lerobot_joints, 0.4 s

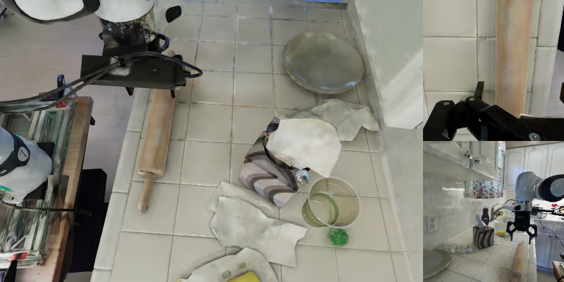R joints 21 -24 -13 -145 -5 122 -71, 406 51 125, 0 0 -100, -99 13 0, 87. Camera 508 -305 595, 3 45 -89, 100 -6 0
{"j1.pos": 20.6, "j2.pos": -24.0, "j3.pos": -13.0, "j4.pos": -144.9, "j5.pos": -5.3, "j6.pos": 121.9, "j7.pos": -71.2, "grip.pos": 100}

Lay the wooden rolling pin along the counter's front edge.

{"done": true}
